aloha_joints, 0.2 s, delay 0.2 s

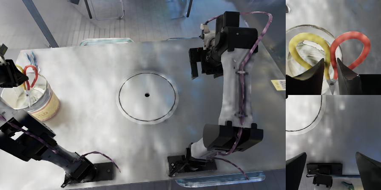R joints -12 86 110 -88 -6 -11, 271 -275 308, 44 1 -90, 0 -100 -1, 87. L joints 47 99 106 -61 46 40, 350 451 289, 80 -19 -57, -18 -98 7, 21. Camera -118 -16 835, 52 -3 -85, -9 -100 -2
[0.823, 1.733, 1.853, -1.063, 0.795, 0.698, 0.25, -0.202, 1.505, 1.918, -1.544, -0.097, -0.184, 1.00]

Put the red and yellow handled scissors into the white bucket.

[0.904, 2.080, 2.455, -1.305, 0.867, 0.777, 0.00, -0.202, 1.505, 1.918, -1.544, -0.097, -0.184, 1.00]
